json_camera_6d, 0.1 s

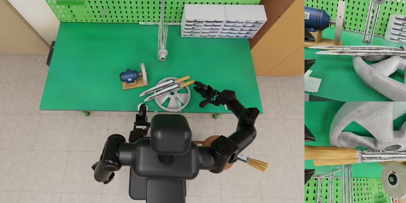R 339 -129 1312, -67 -51 54, -18 -59 -79, 46. L -65 36 1276, 12 -81 58, 18 59 79, 30. Camera 1283, -1 -32 -95
{"right": {"position": [0.339, -0.129, 1.312], "rotation": [-0.721, 0.623, -0.302, -0.179, -0.590, -0.788], "gripper": 0.046}, "left": {"position": [-0.065, 0.036, 1.276], "rotation": [0.978, -0.010, -0.210, 0.176, 0.587, 0.790], "gripper": 0.030}}

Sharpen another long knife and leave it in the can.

{"right": {"position": [0.326, -0.139, 1.326], "rotation": [-0.722, 0.622, -0.303, -0.178, -0.590, -0.787], "gripper": 0.046}, "left": {"position": [-0.062, 0.018, 1.290], "rotation": [0.977, 0.000, -0.212, 0.172, 0.581, 0.795], "gripper": 0.030}}
